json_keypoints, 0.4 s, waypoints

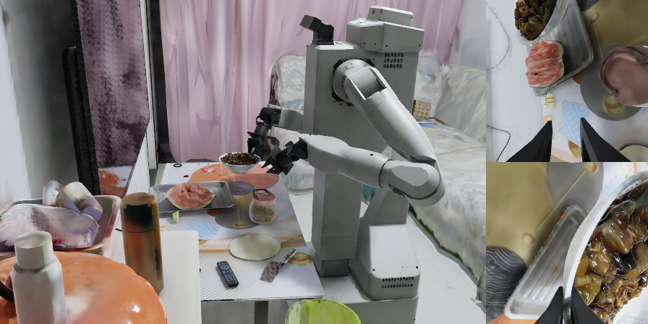R 341 -180 191, 45 48 -75, 51 56 66, 6. L 321 111 241, 52 -61 -59, -63 19 -75, 24. Camera 617 1789 887, -11 -93 -34, -99 12 0
{"right": {"points": [287.3, -237.9, 281.8, 334.1, -187.4, 182.7, 347.3, -172.8, 199.8]}, "left": {"points": [258.2, 184.9, 311.8, 307.0, 115.6, 224.1, 334.7, 107.1, 257.2]}}

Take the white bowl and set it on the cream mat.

{"right": {"points": [302.3, -187.1, 280.8, 344.1, -129.7, 183.5, 352.8, -117.3, 196.6]}, "left": {"points": [267.7, 175.0, 318.7, 309.3, 109.5, 224.5, 333.3, 92.3, 257.5]}}
